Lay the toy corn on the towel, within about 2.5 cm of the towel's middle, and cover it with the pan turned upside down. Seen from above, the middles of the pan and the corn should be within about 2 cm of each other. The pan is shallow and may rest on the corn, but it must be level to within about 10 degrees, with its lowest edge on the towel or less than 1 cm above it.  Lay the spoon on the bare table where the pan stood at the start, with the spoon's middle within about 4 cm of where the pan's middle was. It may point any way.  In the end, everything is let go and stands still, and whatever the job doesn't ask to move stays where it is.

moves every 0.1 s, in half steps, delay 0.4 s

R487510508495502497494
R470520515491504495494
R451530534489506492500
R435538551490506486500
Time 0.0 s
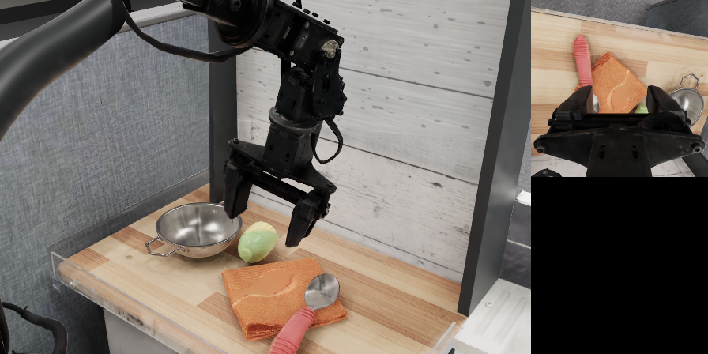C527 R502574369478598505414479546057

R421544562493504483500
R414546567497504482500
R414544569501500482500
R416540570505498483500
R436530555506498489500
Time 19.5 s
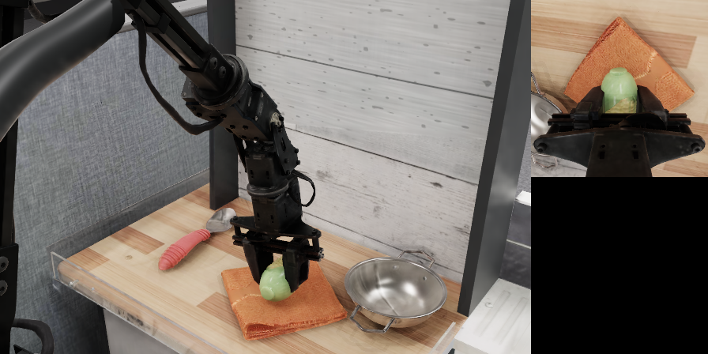C527 R505597379512599491415515550032

R500498500500500500516
R500496500
R495478505
R493458509500498500500
R494450499501514516500
R498448486501532530500
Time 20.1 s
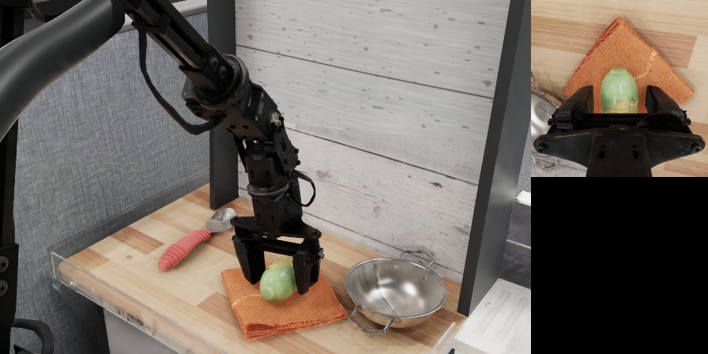C527 R505597379512599491415515550055

R504462477501546542500
R510476472502556550500
R512486472504562552500
R509494470505564554500
R505500469505562556500
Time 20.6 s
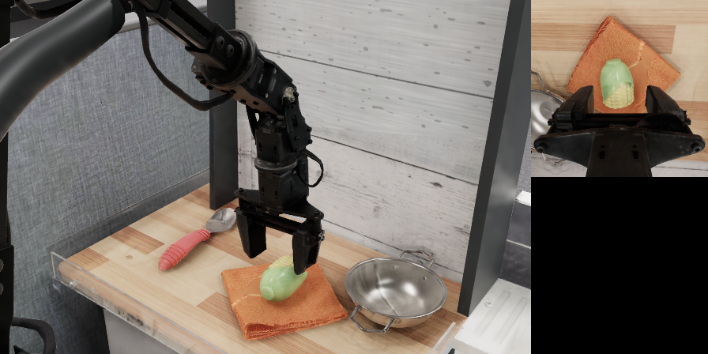C527 R505590380500600495422503562055

R505500469507562556500
R505498471509562553500
R505498471510564551500
R506496475512564549500
R504498475514564548500
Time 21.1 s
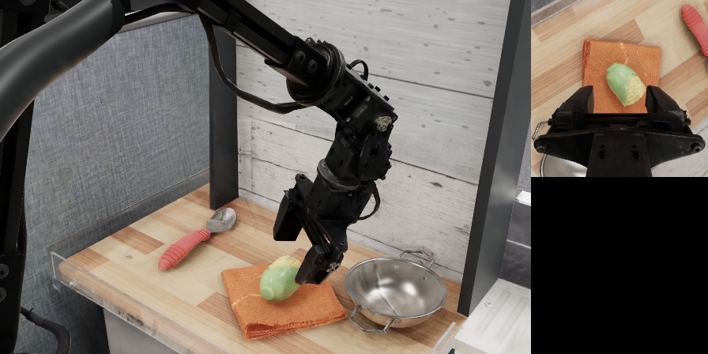C527 R511588374462591516471471591055

R506498477517564544500
R510498476519566541500
R513498478519568540500
R513496478518570538500
R513496480519568531500
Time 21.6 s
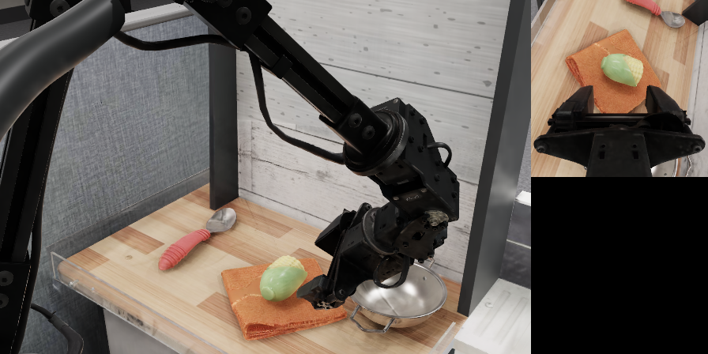C527 R515590367454570554538460584055

R517496479521568527500
R518498477518570523500
R520502474514572522500
R517502479513570520500
R513504482513570518500
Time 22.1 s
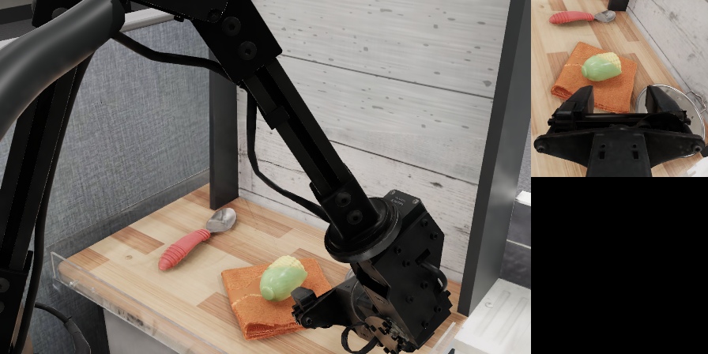C527 R517590361479545587588470537055

R512506484513564516500
R508508489512558514500
R502508498507534507500
R495506505504512501500
R499500504504504499500
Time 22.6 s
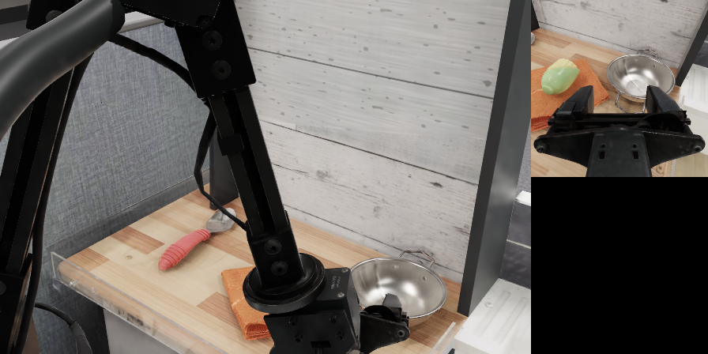C527 R521592355533533589595491469055

R499496506
R499494506
R499494506
R499492506
R499492506
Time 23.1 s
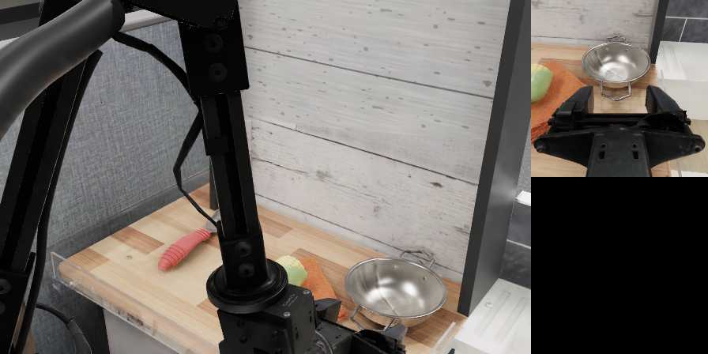C527 R522595353552535578584497446055

R499496504
R501496504
R500496502
R500496500
R500496502
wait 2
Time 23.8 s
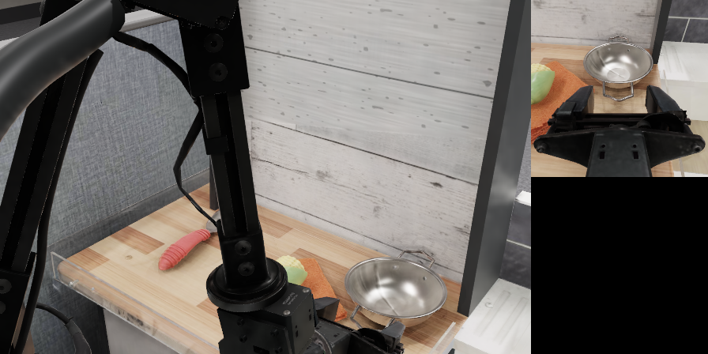C527 R521595353551535579585497447055

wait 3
R510506514
R521514527502498498500
R517520530
R517518528
R507510517
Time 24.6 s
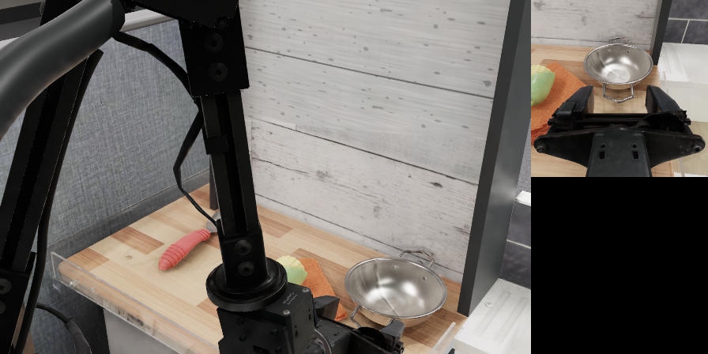C527 R521595354551534579584497446055

R501504508
hold
hold
hold
R502500500500500500466
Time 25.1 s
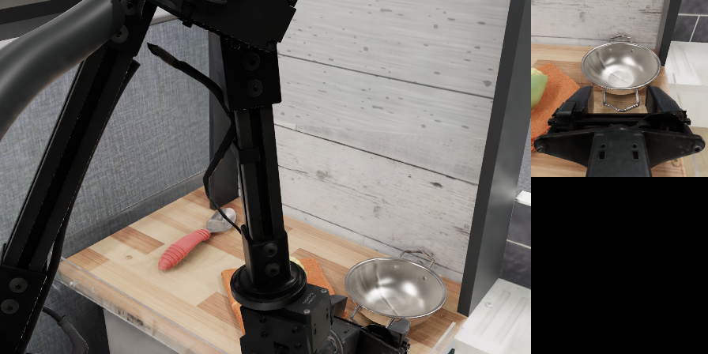C527 R524599359550534580585497447055

R502500500500500500466
R502500500500500500479
R500502500500500500485
R502502500500502500486
R500500500500500500486
hold
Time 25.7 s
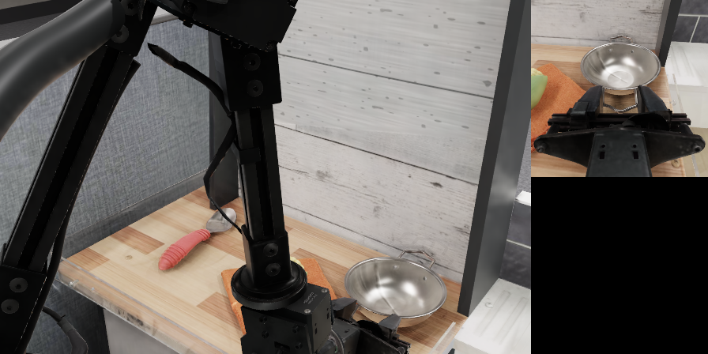C527 R524599359550534580585497447037

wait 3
R499486496499500504490
R497474492499502506490
R497450492493498495490
R499432494488492486490
R493438495480480463490
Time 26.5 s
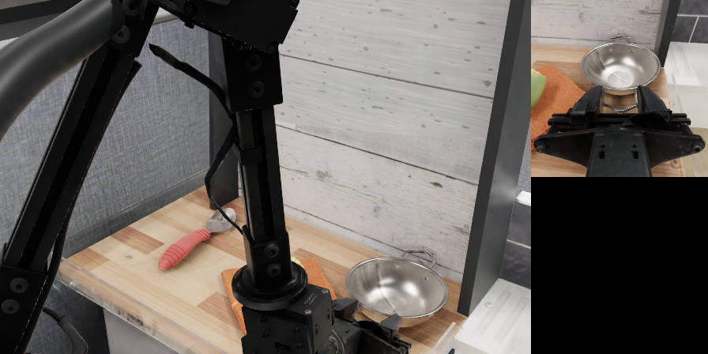C527 R524598359550533580585498447036

R491448495474472439490
R487470494471470436490
R485478496474468437490
R485484496476468437490
R486482498479468435490
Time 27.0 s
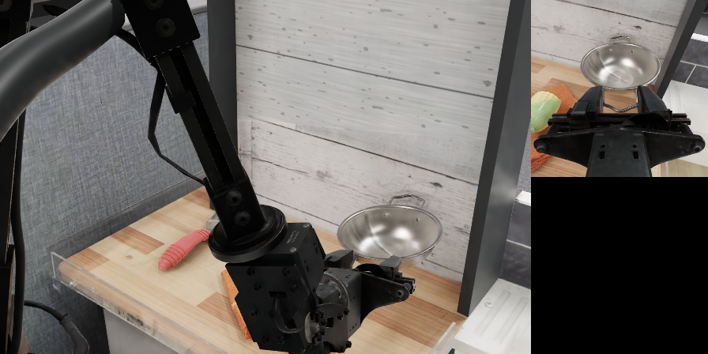C527 R523584361545528585589477461036

R488482500483470432490
R488482500483470432490
R488484500485470432490
R488482500487470431490
R488484500489472431490
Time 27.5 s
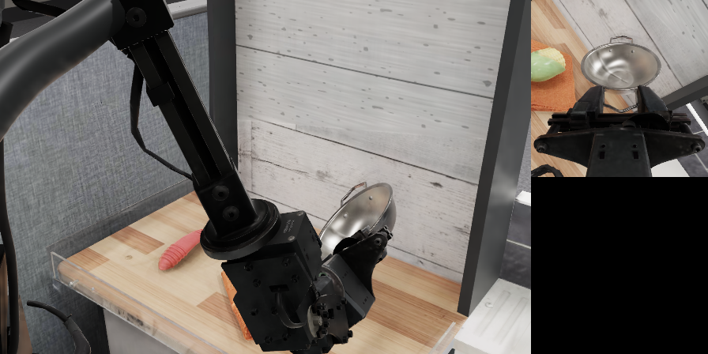C527 R521580360533527590564423500036

R488484500490474429490
R486486500493474430490
R486488500493474430490
R486488500495476430490
R486486500496476428490
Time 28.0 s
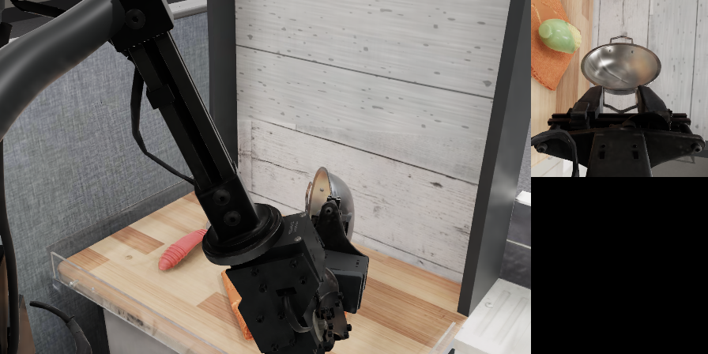C527 R517576361521523595501403524036

R484486503498476427490
R486486502500478427490
R484492501502478429490
R484496501504478428490
R482510503507480432490
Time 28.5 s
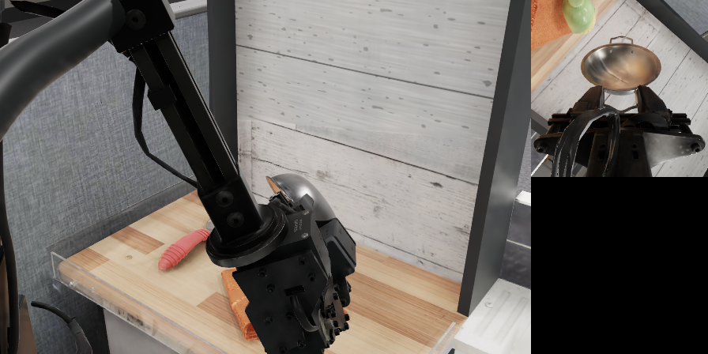C527 R512572363510519598434428521036

R483520505509480434490
R488546504508486460490
R494566503506494485490
R498560502
R498542502
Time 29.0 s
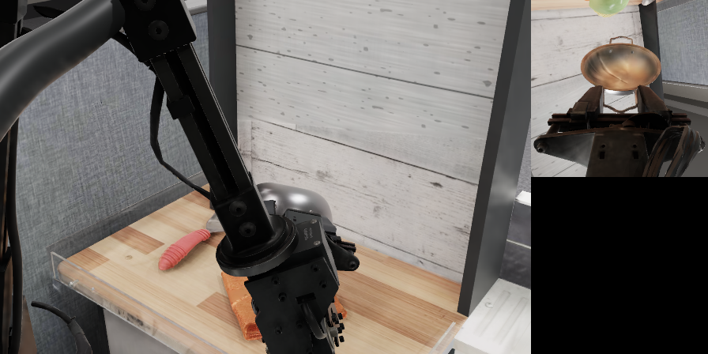C527 R506571364500513599401490502036

R498518502
R498504502
hold
hold
hold
